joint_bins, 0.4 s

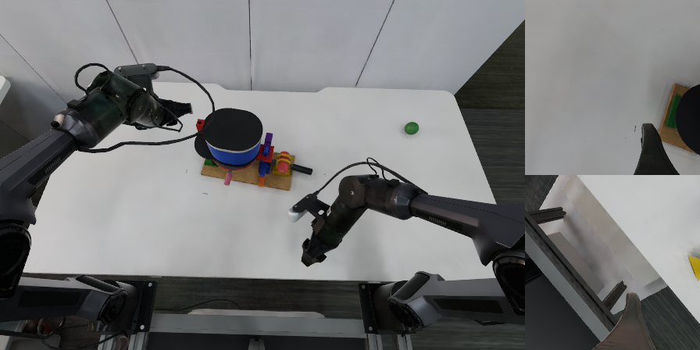R joints 35 87 -35 26 53 -29, 102 -130 119, -35 26 -90, 63 -64 -43, 54. L joints -18 90 -70 19 47 -38, 388 234 253, 49 9 -86, 19 -98 1, 37. Camera -12 3 765, 44 -2 -90, 0 -100 2

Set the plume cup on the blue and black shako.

144 123 133 112 125 95 141 128 128 128 128 128 128 94
